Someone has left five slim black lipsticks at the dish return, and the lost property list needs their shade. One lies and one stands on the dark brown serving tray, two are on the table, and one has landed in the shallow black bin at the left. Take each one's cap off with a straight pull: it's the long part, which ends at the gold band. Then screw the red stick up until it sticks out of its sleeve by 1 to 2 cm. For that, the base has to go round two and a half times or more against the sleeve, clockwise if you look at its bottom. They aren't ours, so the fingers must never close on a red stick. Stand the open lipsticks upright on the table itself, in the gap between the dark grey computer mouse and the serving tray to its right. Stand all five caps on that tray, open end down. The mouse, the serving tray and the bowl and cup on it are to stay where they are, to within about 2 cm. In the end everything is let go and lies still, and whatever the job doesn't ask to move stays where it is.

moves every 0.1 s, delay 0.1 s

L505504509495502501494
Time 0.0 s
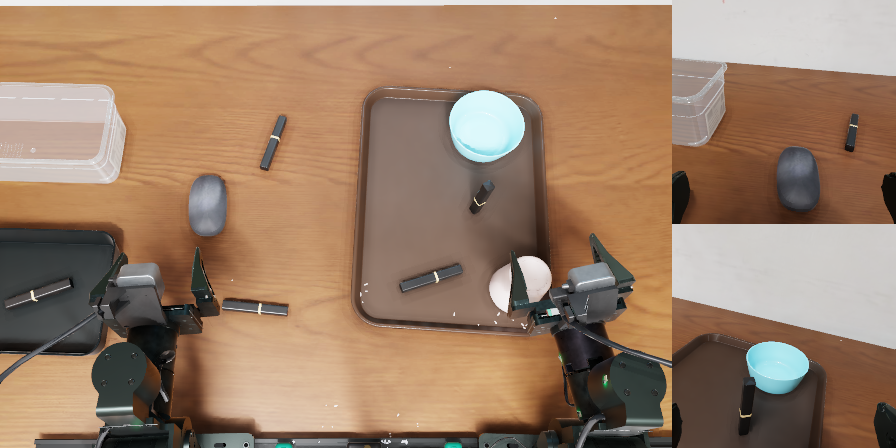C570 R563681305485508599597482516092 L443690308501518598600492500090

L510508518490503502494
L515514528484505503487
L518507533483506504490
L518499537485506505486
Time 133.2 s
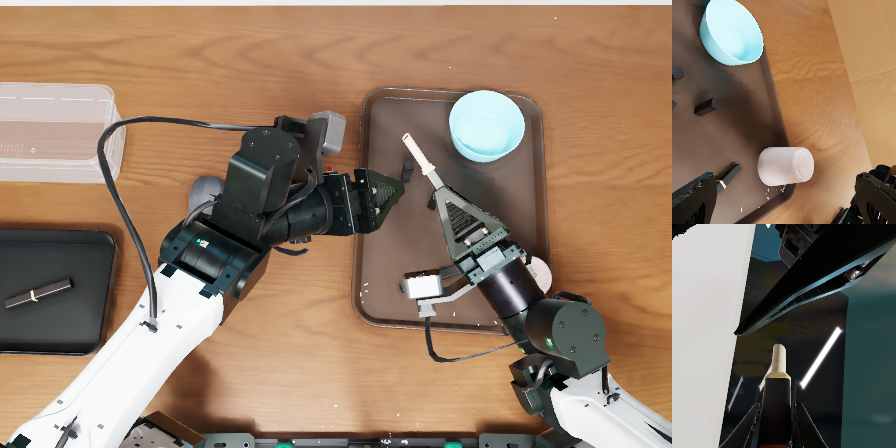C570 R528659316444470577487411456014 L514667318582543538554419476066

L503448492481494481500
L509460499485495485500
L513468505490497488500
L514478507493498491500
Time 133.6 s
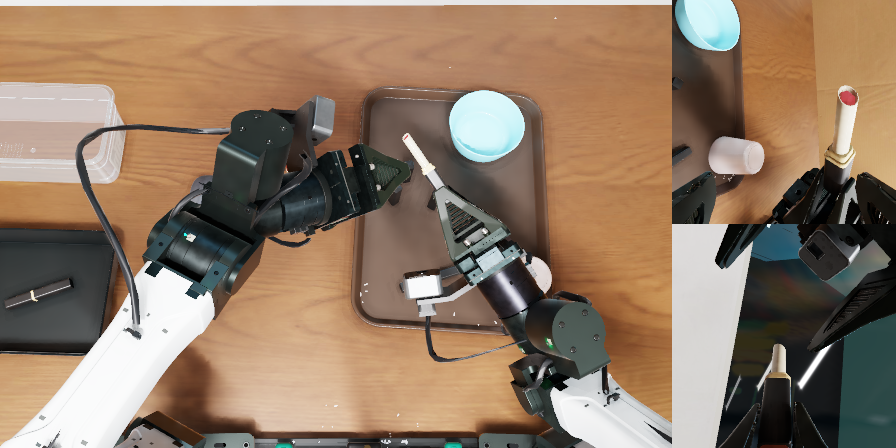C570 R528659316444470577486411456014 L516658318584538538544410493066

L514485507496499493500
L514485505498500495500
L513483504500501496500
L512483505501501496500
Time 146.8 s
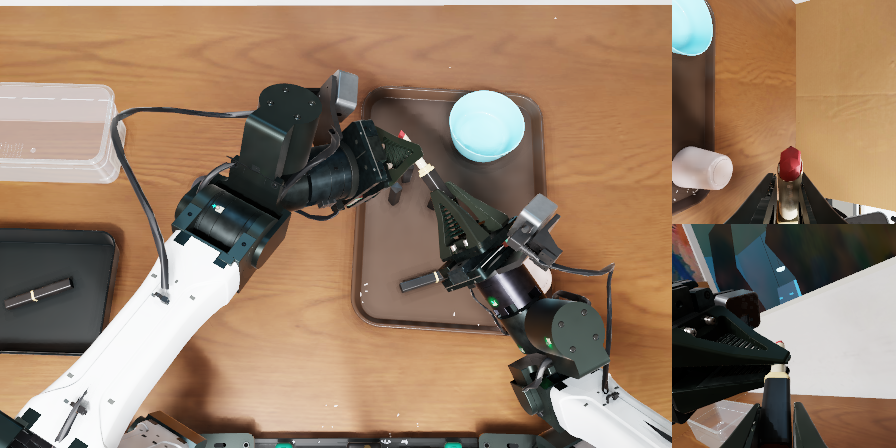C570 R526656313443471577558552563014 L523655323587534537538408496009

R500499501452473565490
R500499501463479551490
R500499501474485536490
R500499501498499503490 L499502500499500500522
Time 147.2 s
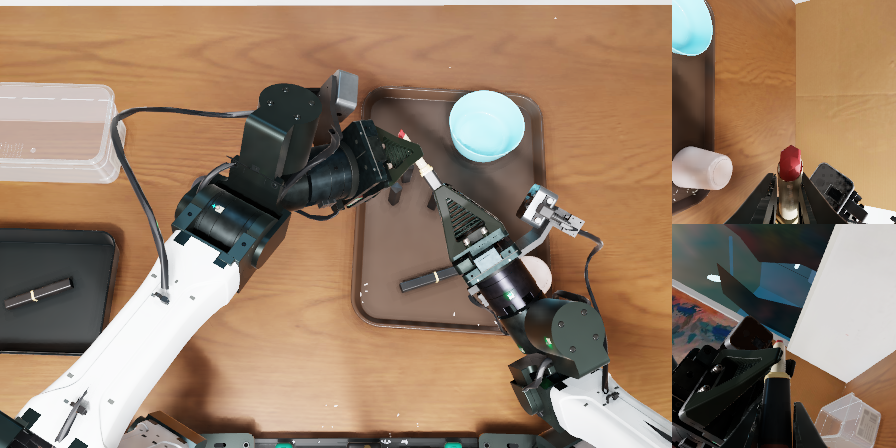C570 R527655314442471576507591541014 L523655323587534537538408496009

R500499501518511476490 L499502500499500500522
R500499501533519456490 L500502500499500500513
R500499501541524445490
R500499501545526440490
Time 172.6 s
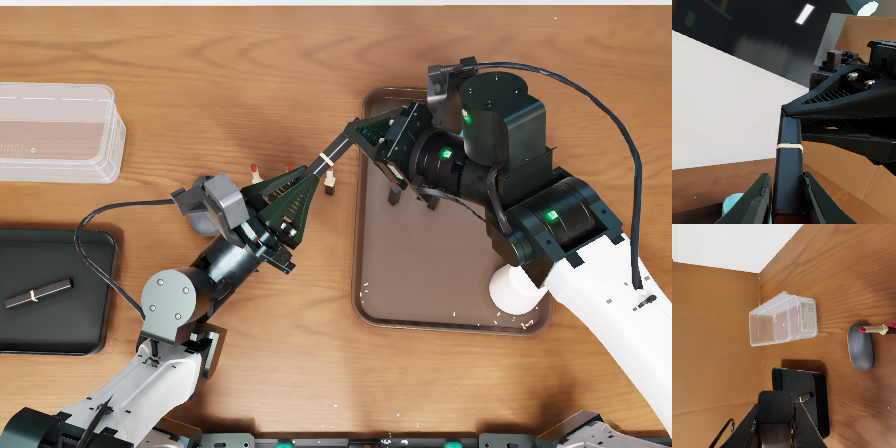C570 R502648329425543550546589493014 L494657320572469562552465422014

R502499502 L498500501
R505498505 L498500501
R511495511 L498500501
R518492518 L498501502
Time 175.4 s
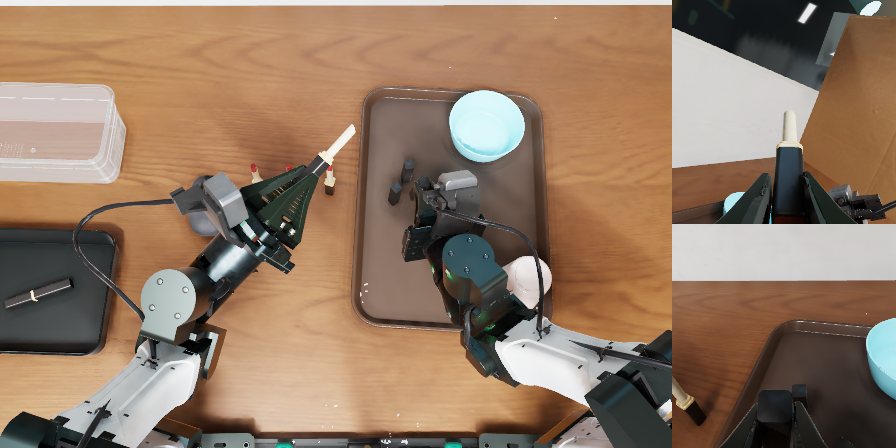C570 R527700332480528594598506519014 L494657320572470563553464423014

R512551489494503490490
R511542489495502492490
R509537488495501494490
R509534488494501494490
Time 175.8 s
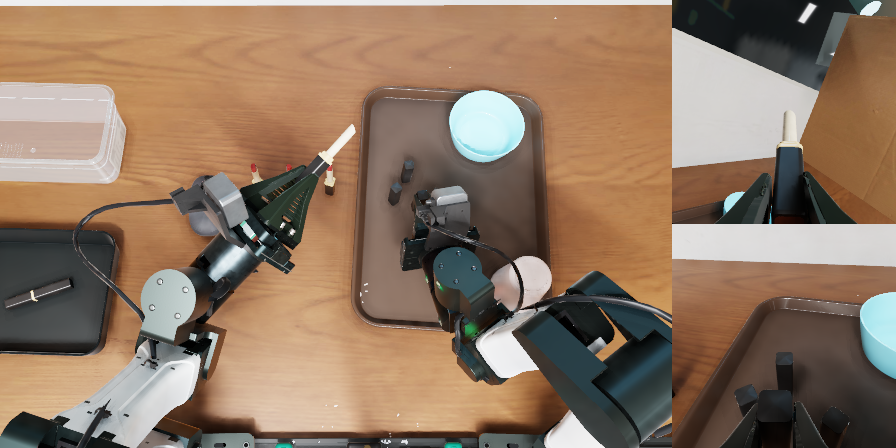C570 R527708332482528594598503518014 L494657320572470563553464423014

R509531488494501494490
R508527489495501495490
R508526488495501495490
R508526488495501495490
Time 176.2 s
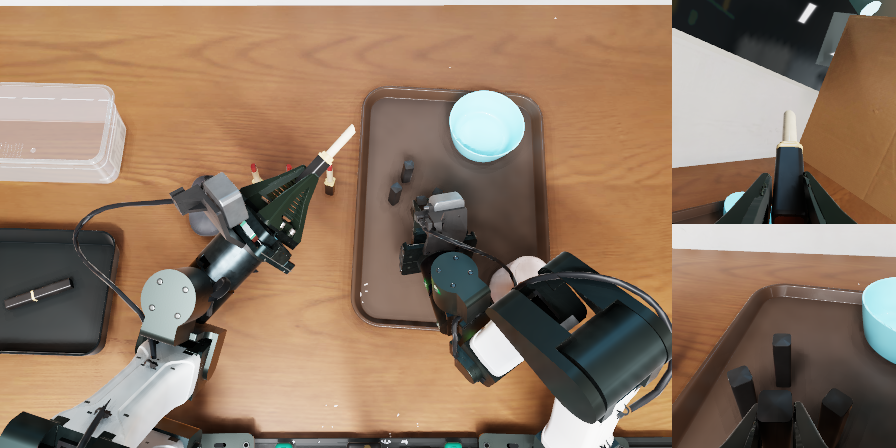C570 R528712332482529594598503518014 L494657320572470563553464423014

R508526488495501495490
R508524489495501495490
R509521489495501495490
R508517489495501496490
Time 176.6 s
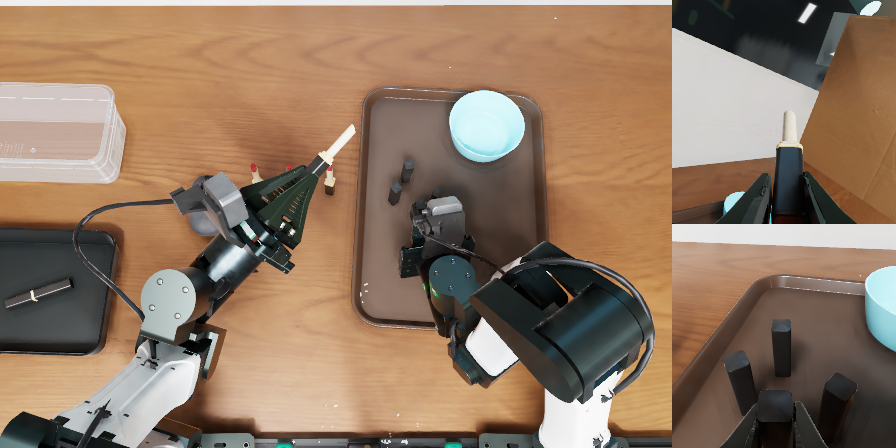C570 R528715331482529594598502518014 L494657320572470563553464423014

R508515489495501496490
R508515489495501496490
R508515489495501496490
R507513491496501496490
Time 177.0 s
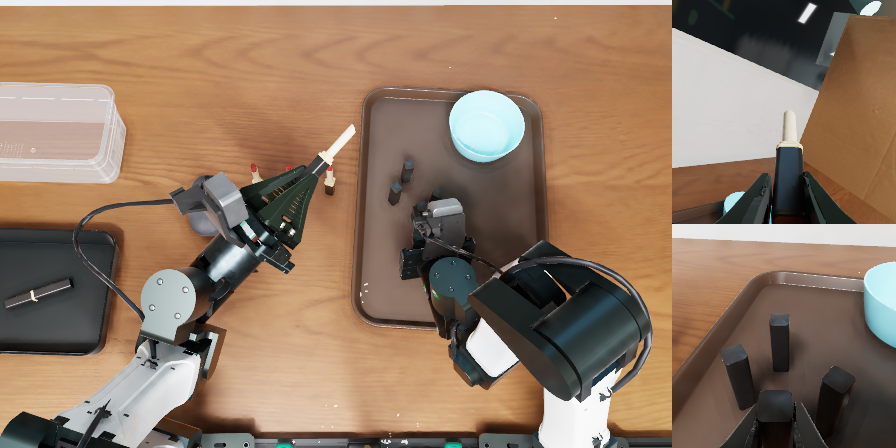C570 R528716330483531594598501517014 L494657320572470563553464423014

R504510494497501497490
R502506497
R501502499
hold
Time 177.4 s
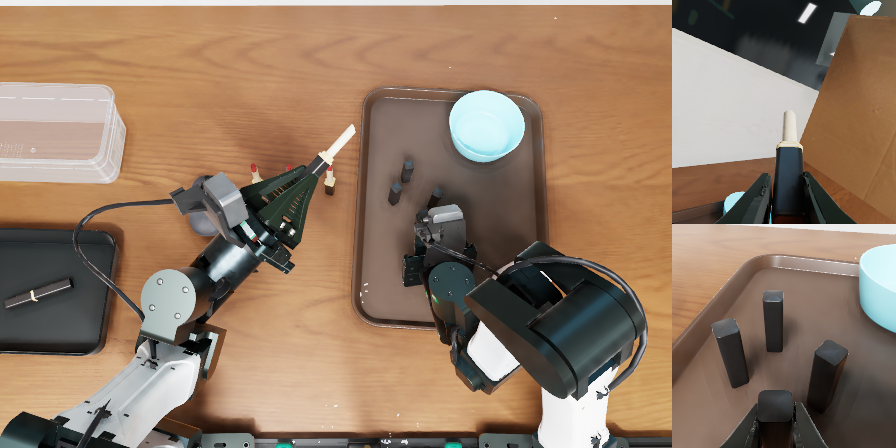C570 R529718329485534593599499517014 L494657320572470563553464423014

hold
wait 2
R500500500500499500523
R500499500500499500523
R500499500500499500517
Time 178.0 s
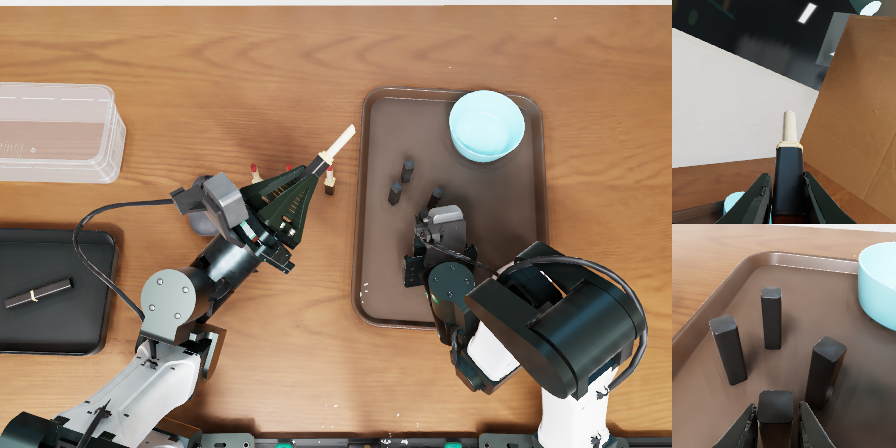C570 R530719329485534593599499517035 L494657320572470563553464423014

hold
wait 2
R499484497 L500500500489505489490
R499469494500500502500 L500500500478510478490
R498460497503500504500 L501500500476511477490
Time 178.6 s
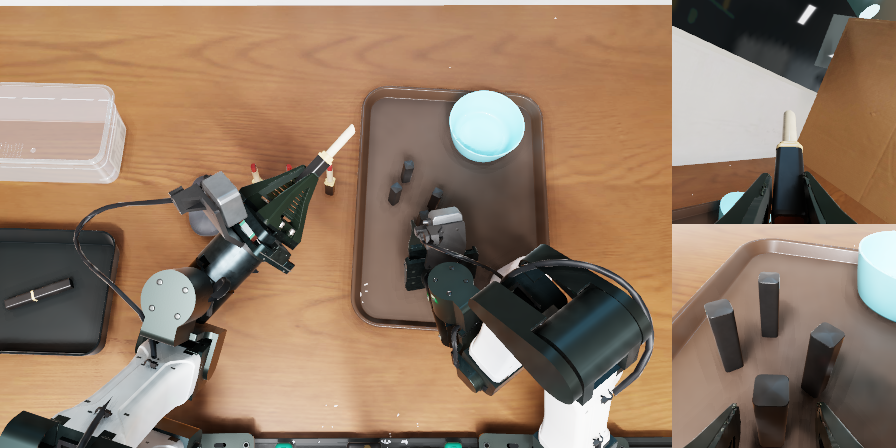C570 R531718327486539591598496517035 L494656320572469562547455424014

R493453498503500509500 L501501500472513474490
R492458495498499510500 L501500500469514472490
R490455497500499513500 L501500500471513473490
R482446502499498520509 L500500500466515469490
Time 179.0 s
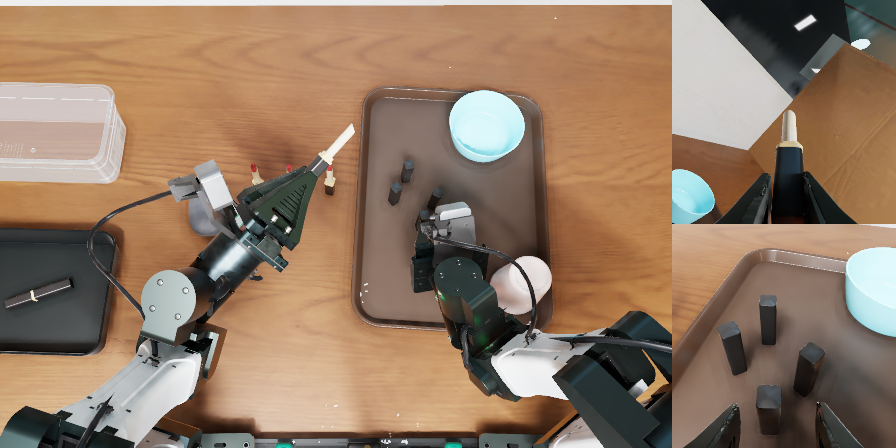C570 R531707324485542590599499517035 L494656320571467563523426436014

R476447502495497523509 L500500500462517465490
R478454503498498521500 L501500500470513472490
R476450504497498524506 L500500500468514470490
R476455501492497524506 L501500500464516467490
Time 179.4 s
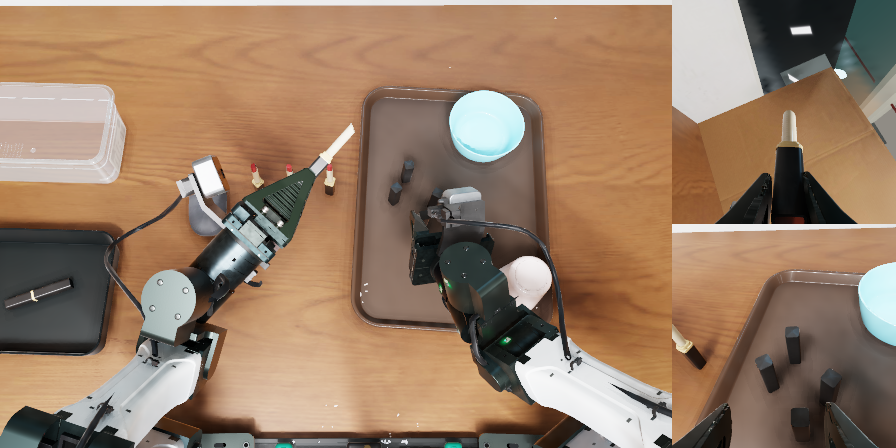C570 R528698323478548585597513518047 L494655319569467564491408462014

R472445500490497528508 L501500500471513474490
R470437501491497531506 L501500500482508483490
R471438500490497532508 L501500499491504492490
R473440499489497532506 L501500500495502496490
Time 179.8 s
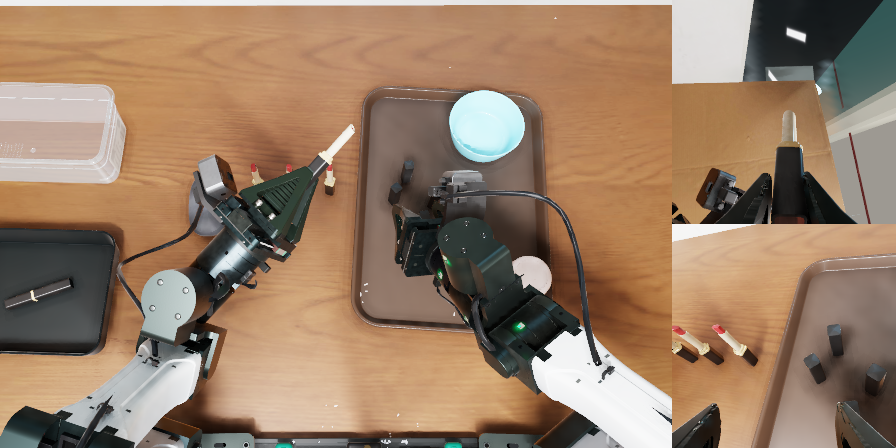C570 R521685321465554577592536517057 L494655319569467565468406486014

R474441498487497531507 L501500500498501498490
R474440497487496530505
R473439496487496530500
R474440495487496530500
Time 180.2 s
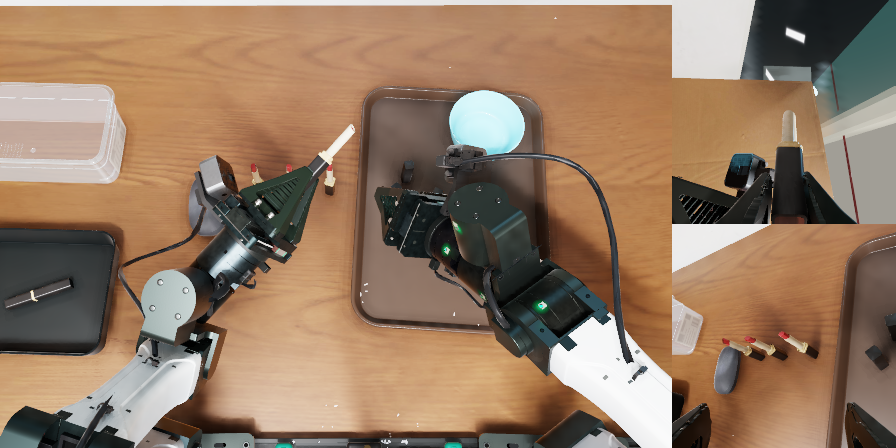C570 R515671320450554567579560511064 L494655319569467565466407488014

R474442495486496529500
R475445494485496528500
R475451497485496526500
R476456499485496524500
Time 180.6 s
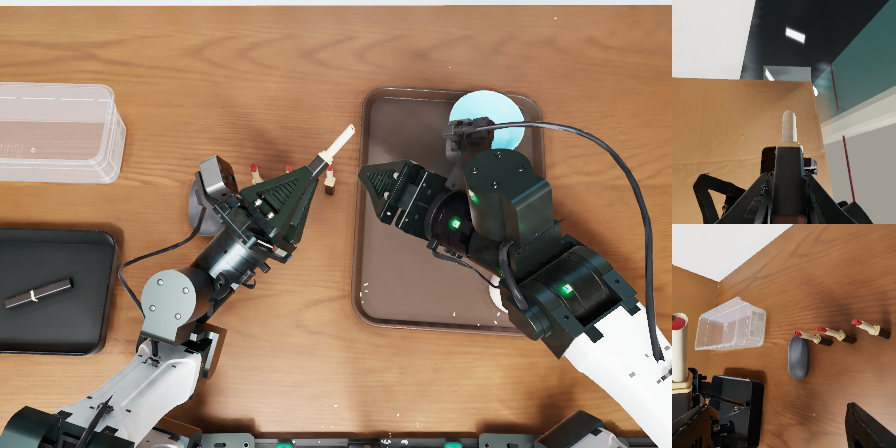C570 R509655319435548558561579503064 L494655319569467565466407488014

R482469501489497518500
R483480507492498513500
R483487512494499509500
R483488516496499508500
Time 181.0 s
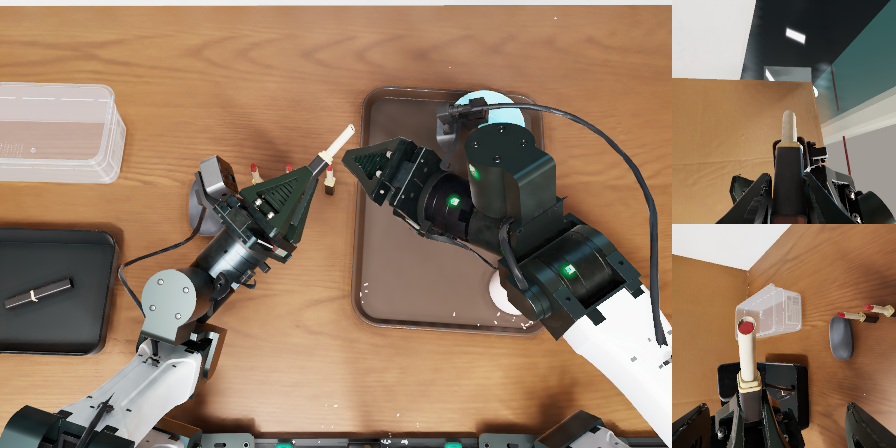C570 R503651321428546551551586494064 L494655319568467565466407488014

R487486512499500507500
R489486510501500506500
R491486510501500505500
R491488511501500504500
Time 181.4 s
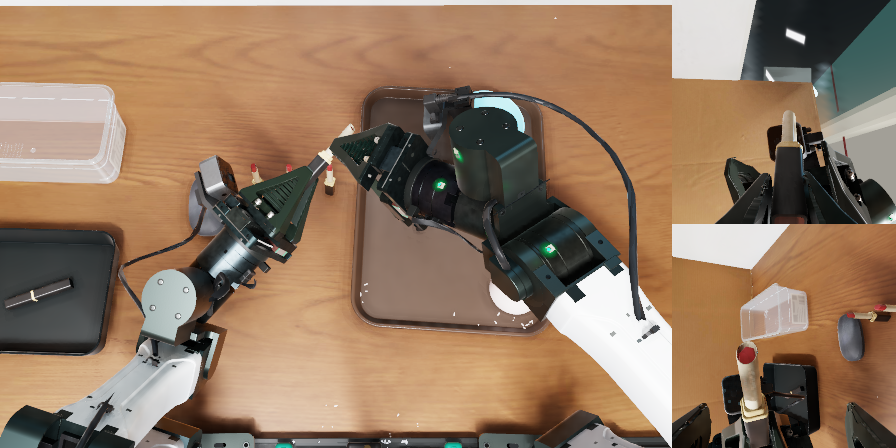C570 R501651323427545551548587493064 L494655319568467565466407488014

R491489511501499503500
R490488511502499503500
R490487511502499504500
R491488510503500504500
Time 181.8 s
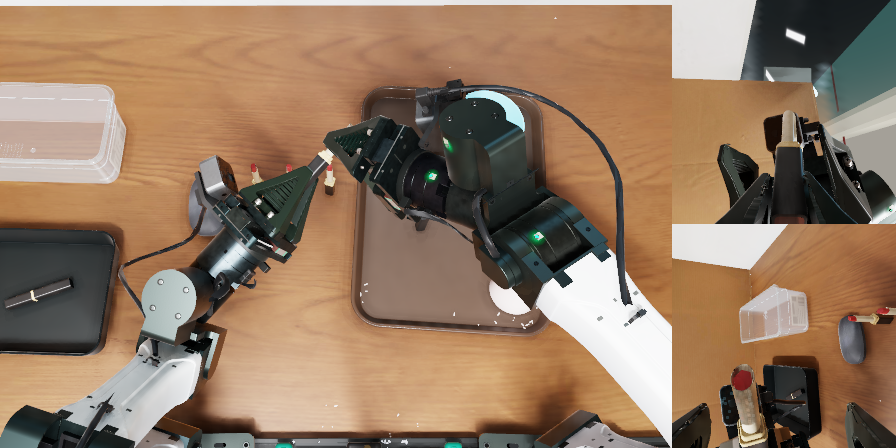C570 R499653326426545550548587492064 L494655319568467565466407488014

R493487507502500503484
R495487505502500503484
R496487505502500503492
R496487504502500503500
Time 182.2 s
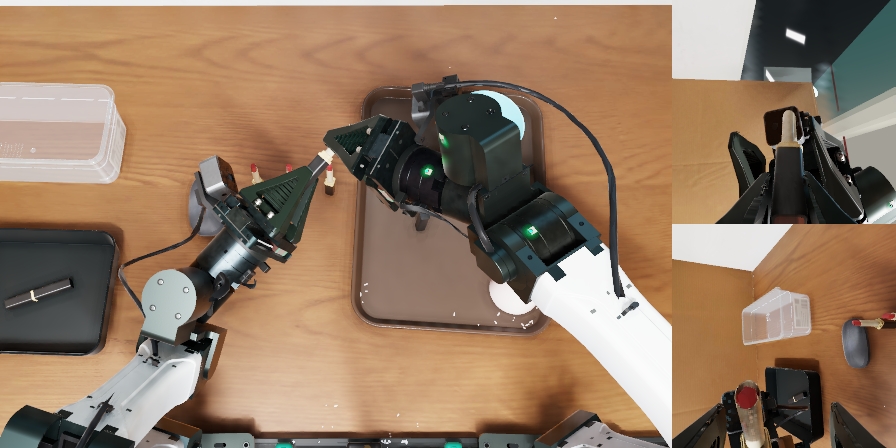C570 R499652327426545551548588493049 L494655319568467565466407488014

R496488504501500503500
R496488504501500503500
R497489503501500502482
R498493502501500502482
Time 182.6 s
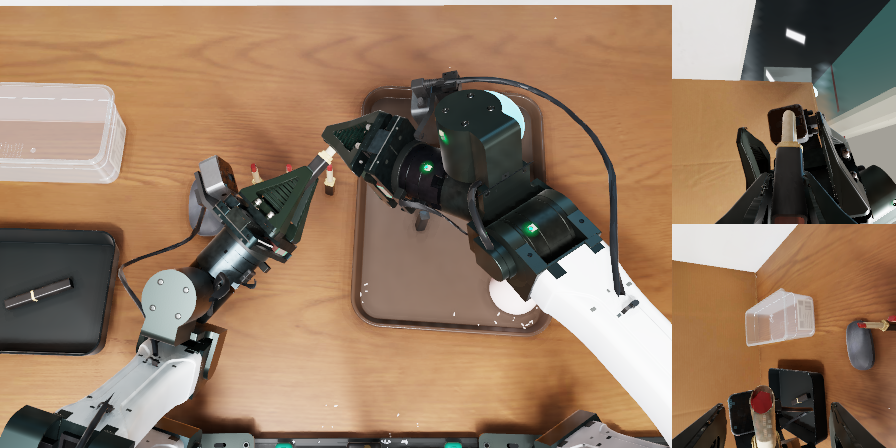C570 R498650327426543551546588493039 L494655319568467565466407488014

R499496501501500501491
hold
hold
hold
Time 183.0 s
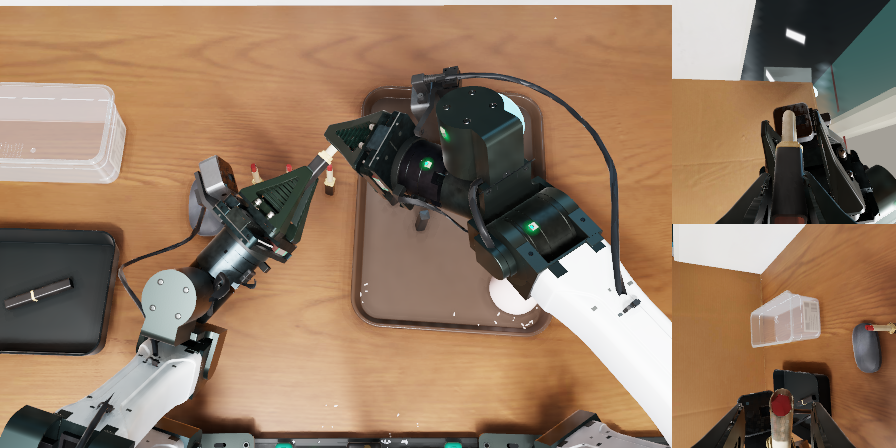C570 R498649328425542552546589494031 L494655319568467565466407488014

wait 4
R499500500500500500476 L500499500501500501490
R500500500500500500476 L500499500503499503490
R500500500500500500490 L500500500519492518490
L500500500534485532490
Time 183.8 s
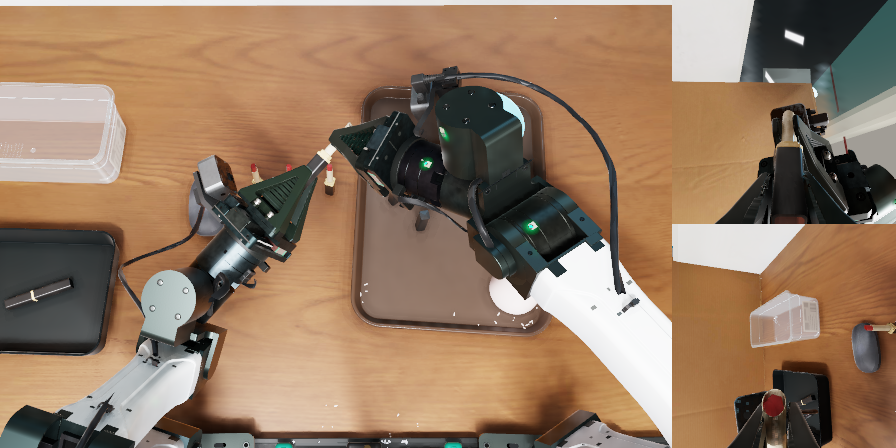C570 R498650328425542552546589494009 L494655319568466565470406483014

L500500499546480543490
L500501499552477549490
L501501499555476552490
L501501499556475554490
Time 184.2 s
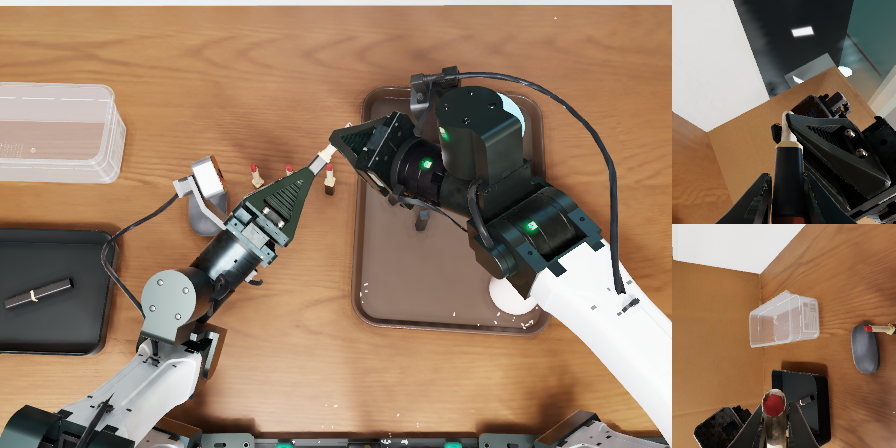C570 R498650328425542552546588495009 L494656320570467563524427436014

L500500500557475555490
L500500499558475555490
L501499499558475555490
L501499499558475555490
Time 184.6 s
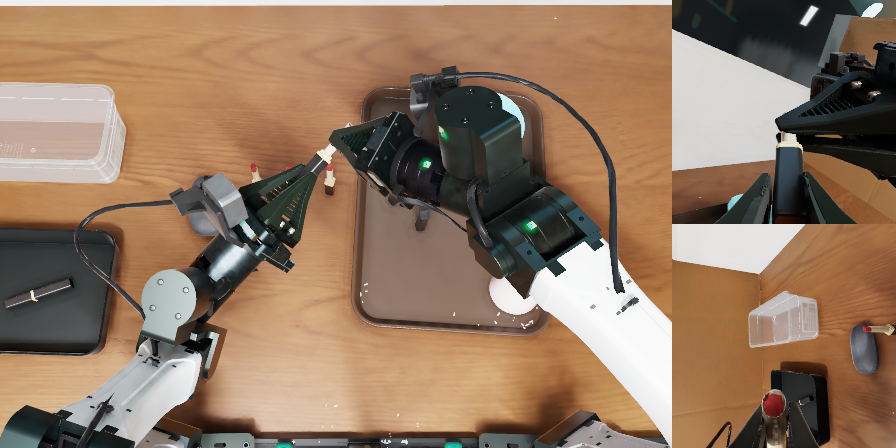C570 R498650328426542552547588494009 L493657321571470563562484423014

L500499499558475555490
L500499499558475555490
L501499499558475555490
L501499499558475555490
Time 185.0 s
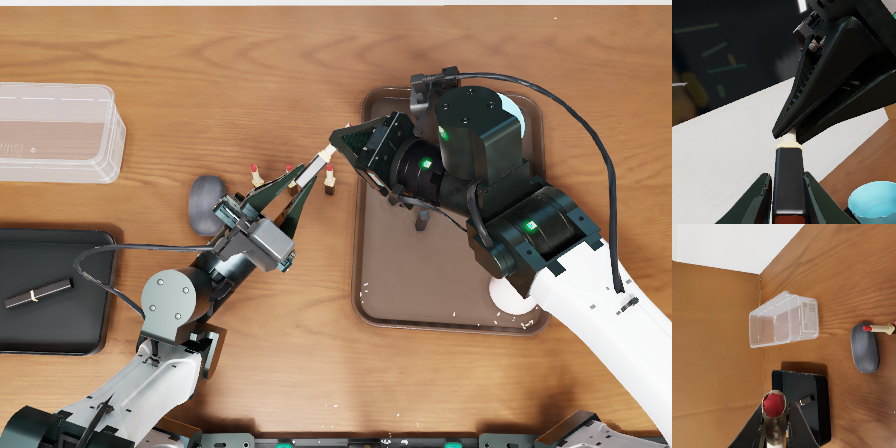C570 R498650328426542552546589494009 L492656322571473565566558452014

L501499499558475555490
L501499498557475554490
L501499498557475554490
L501499499557475554490
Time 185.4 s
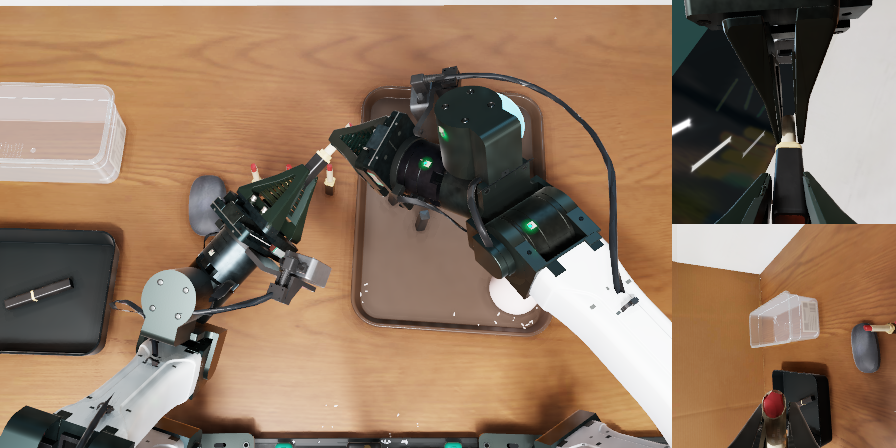C570 R498650328426542552546589493009 L491655322570474567527596509014

L501499499544481542490
L501499498530487529490
R500499499501499500522 L501499498501501501490
R500499499501499500522 L501499498476512478490
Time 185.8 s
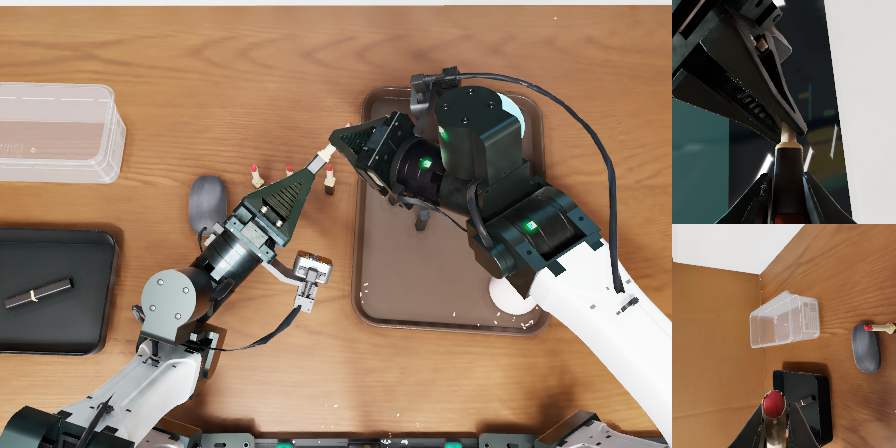C570 R498650328425542551545589493017 L491654322568474568491590544014

R500499500501499499513 L501499498458520461490
L501499498448524452490
L501499498444526447490
L501498498442527445490
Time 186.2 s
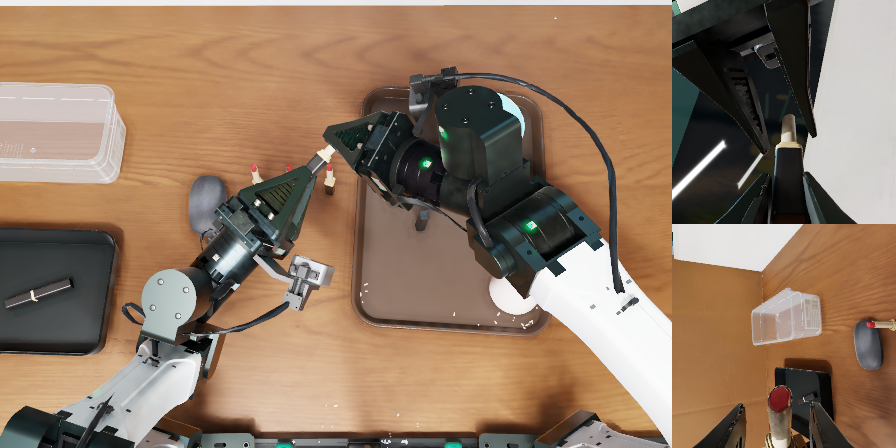C570 R498649328425542551545589493030 L491655322570474567532595502014

L501498498441528444490
L501498498440528443490
R501501501 L501498498440528443490
R501502500 L501498498440528443490
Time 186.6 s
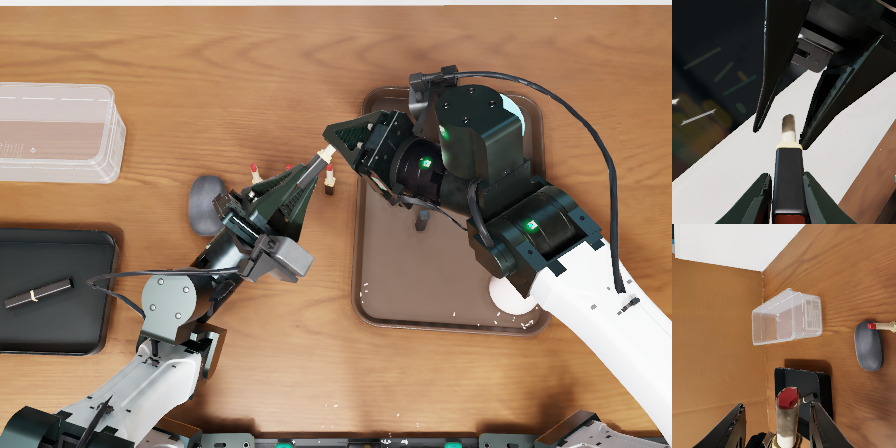C570 R498649328425542551545589494030 L492656322571473565568551447014

R501502501 L501498498440528443490
R501502501 L501498498440528443490
L501498498440528443490
L500499498440528443490
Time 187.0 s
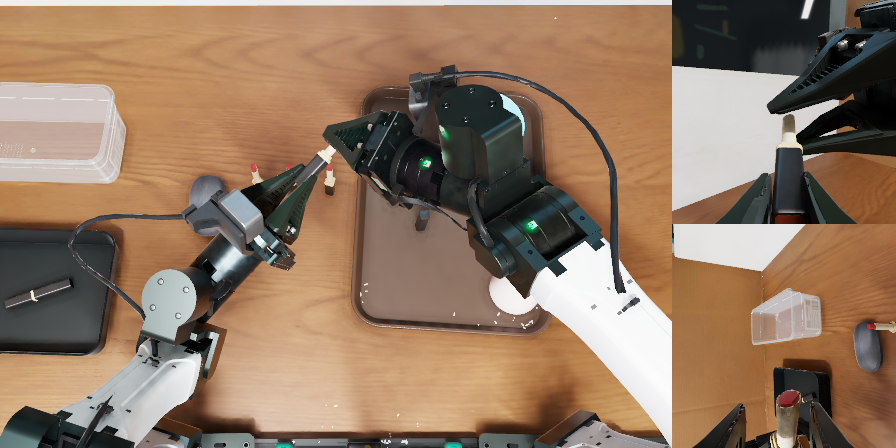C570 R498649328425542551546589495030 L493657321571470564555467423014

L500499499440528443490
L501499499440528443490
L501500499439528443490
L501500499439528444490
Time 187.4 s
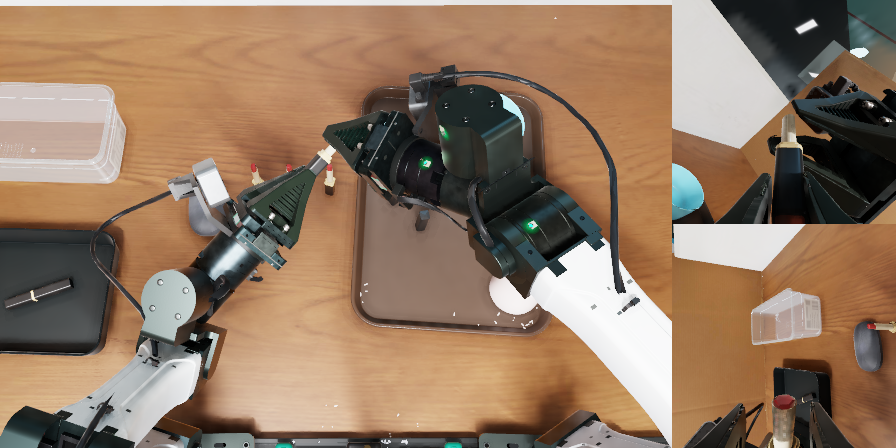C570 R498649328425542551546589495030 L494656320569467564503413452014

R500501500499501500488 L501500499453522456490
R500501500499501500488 L501500499467516469490
R501501500499501500482 L501500499497503497490
R500501500500501501488 L501500499521492520490
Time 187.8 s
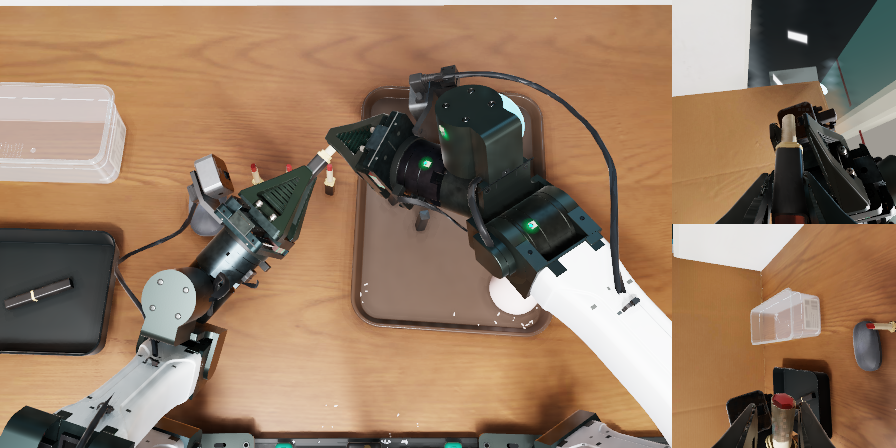C570 R498649328425543551546588494010 L494655319568466565474406478014

L501501499539483538490
L501501499549479547490
L501501499554476551490
L501501499556475553490
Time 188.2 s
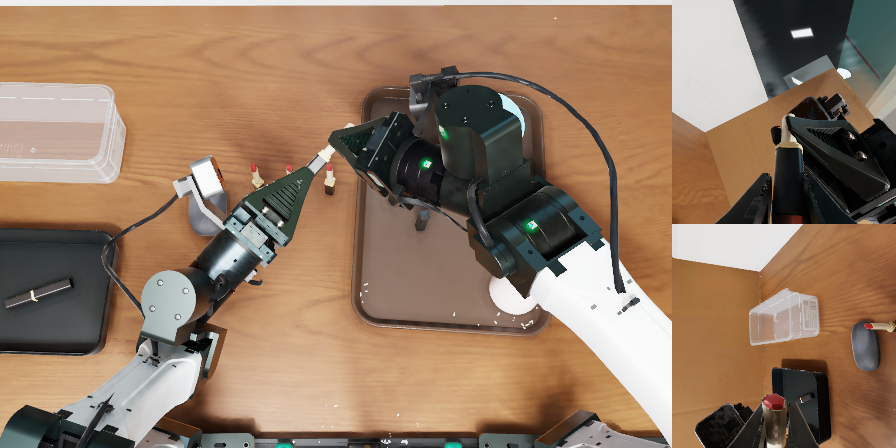C570 R498649328425542551546589494009 L494656320569467564516421441014

L501501499557475555490
L501502499557475555490
L501501499558475556490
L501501499558475556490
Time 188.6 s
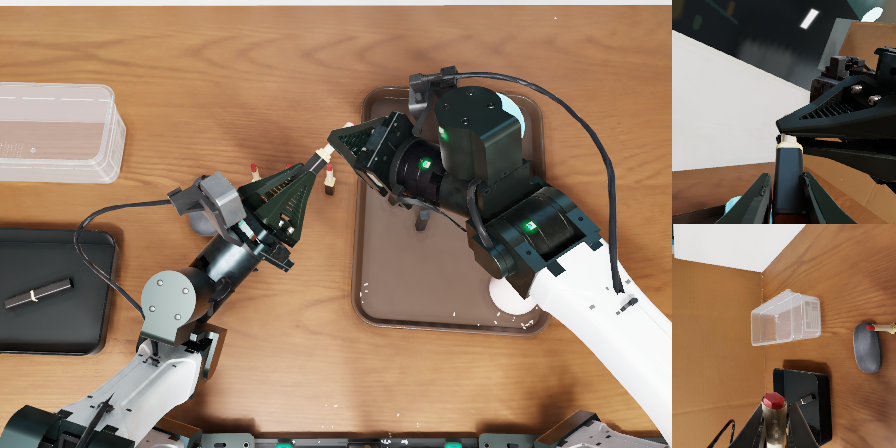C570 R498649328425542551546589495009 L493656321571469564561482423014

L501501499558475556490
L502501499558475556490
L501500499558475555490
L501500499557475555490
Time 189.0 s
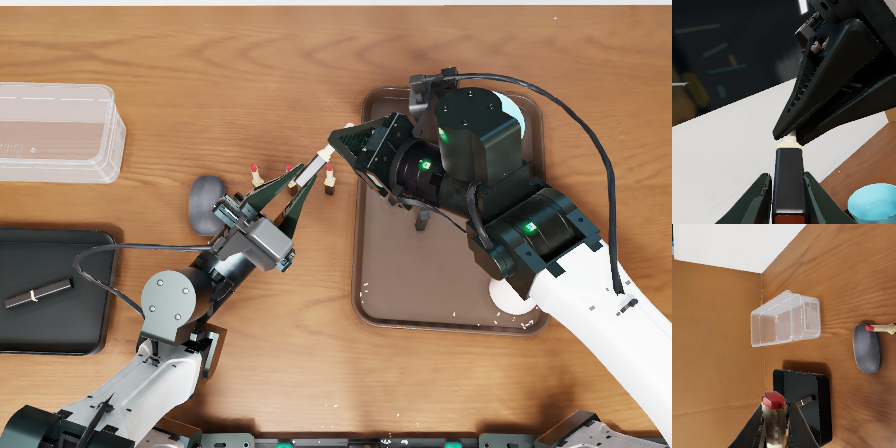C570 R498650328425542552546589494009 L491656322571472565566557451014

L501501499557475555490
L501500499558475555490
L501499498558475555490
L501500499558475555490
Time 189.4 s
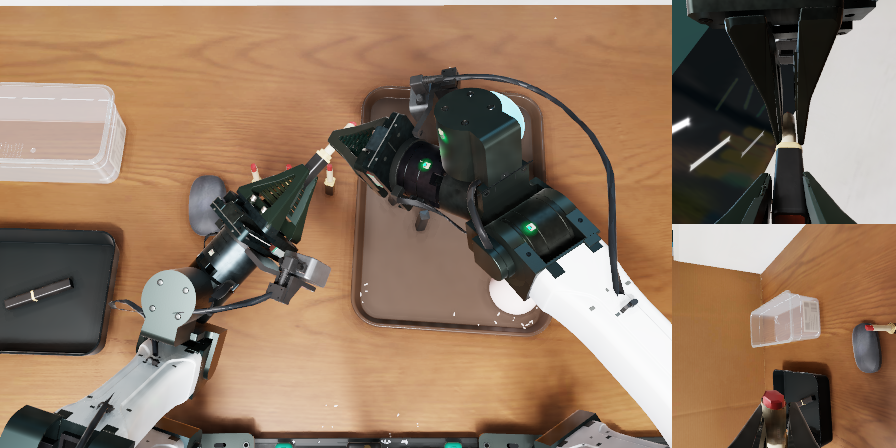C570 R498650328425542552545589494009 L491655322570474567528596509014

L501500499544481542490
L501500499531487530490
R500499500500499500522 L501500499500501501490
R500499500500499499522 L501500498476512478490
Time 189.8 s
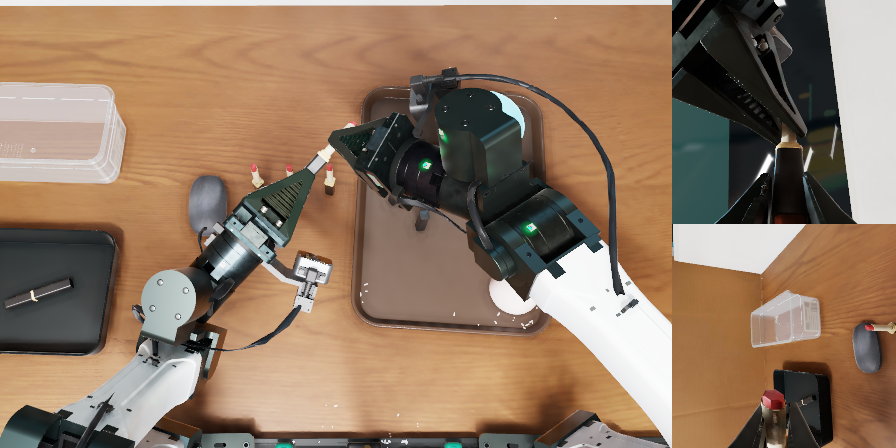C570 R498650328425542552545589493018 L491653322568473568492590544014

R500500500500499499512 L501500499457520460490
L501500499447525451490
L501500499442527446490
L501500499440528444490
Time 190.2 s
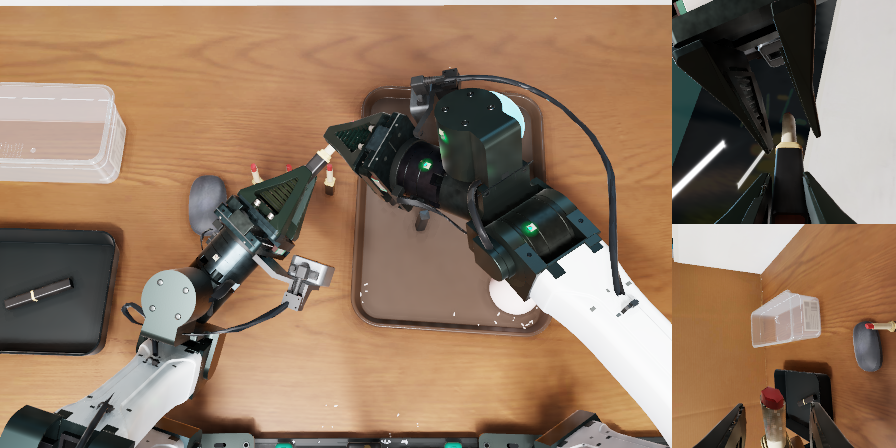C570 R498650328425542551545589492030 L491655322570474566534594502014

R499498500 L501500499439528443490
R499497501 L501500499438528443490
R499497501 L501500499438529443490
R499497501 L500499499438529442490
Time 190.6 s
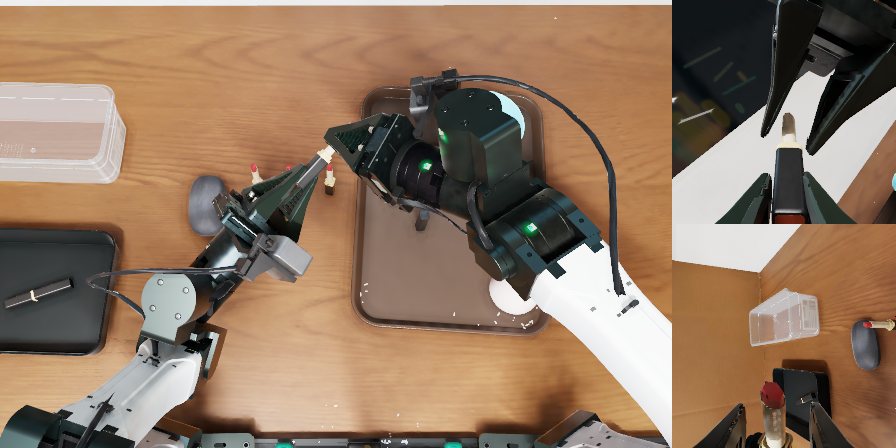C570 R498649327425542551545589493030 L492656322571473564568549445014

L500498498438528442490
L501498498438528442490
R500502501 L501498498439528442490
R500502501 L500498498439528442490
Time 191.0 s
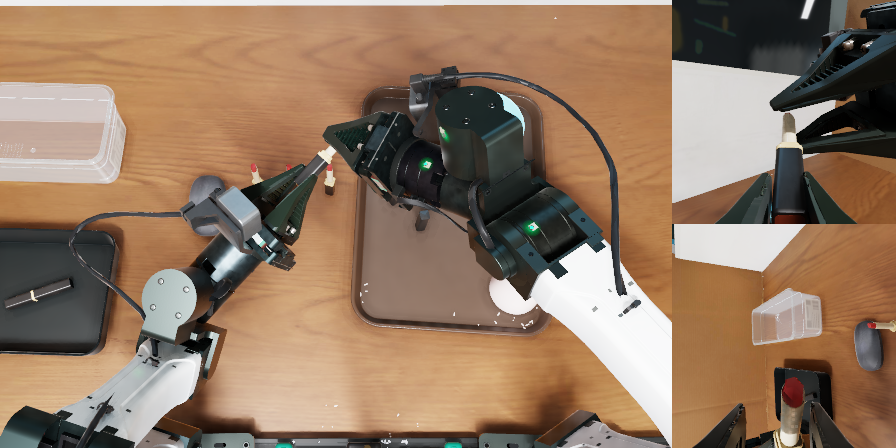C570 R498649327425542551545589494030 L493657321571470563557471423014

R500502501 L500498498439528442490
R500502501 L500498498439528442490
R500502501 L500498499439528442490
R500502501 L500498499439528442490
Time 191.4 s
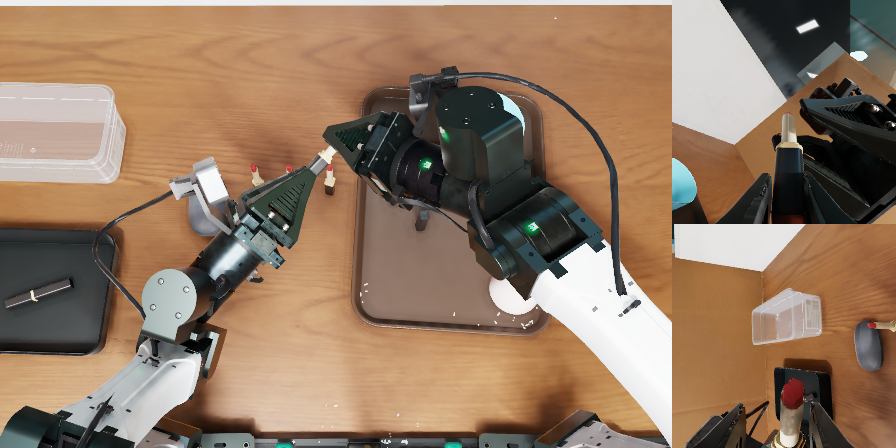C570 R498649327425542551545589494030 L494656320569468564506414450014

R500502501 L500498499456521458490
R500502501 L500499498473513474490
R500502501 L501499498486507486490
L501499499492504493490
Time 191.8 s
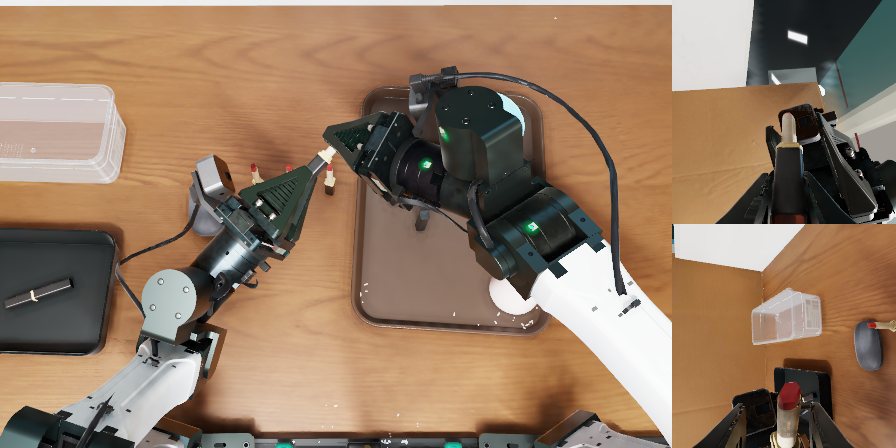C570 R498649327425542551546589494030 L494655319568467565470406483014

L501499499495503496490
L501499499497502497490
L501499498498502498490
hold
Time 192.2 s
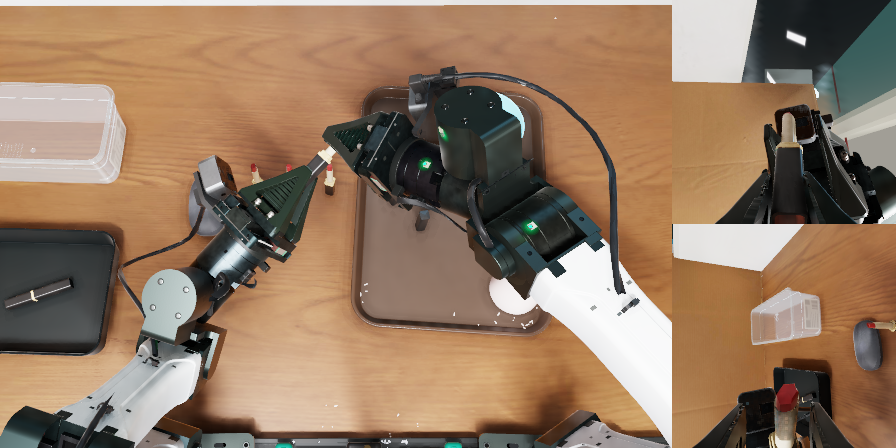C570 R498649327425542551546589494030 L494655319568467566467407488014

hold
hold
hold
hold
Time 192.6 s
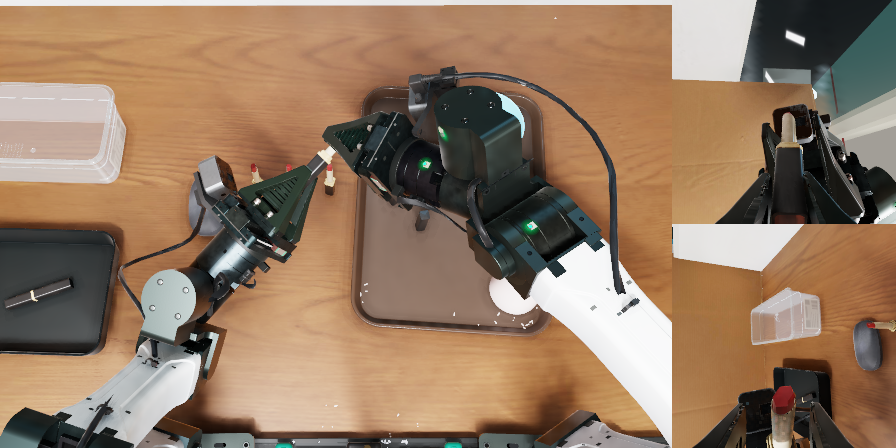C570 R498649327425542551546589494030 L494655319568467566466407488014

hold
R500500500500500500476 L500500500502499502490
R500500500500500500476 L500500500504499503490
R500500500500500500491 L500500500520492518490
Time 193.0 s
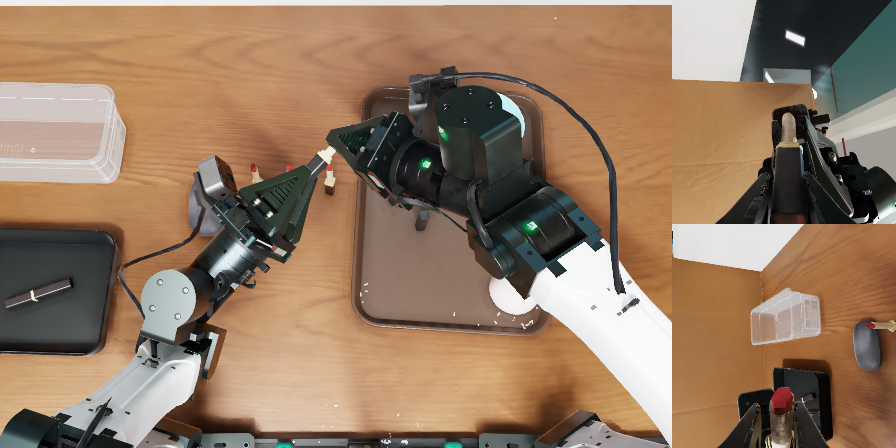C570 R498650327425543551546589493009 L494654319568467566466407488014

L501501500535485533490
L501501500547479545490
L501501500553477550490
L500501500557475553490
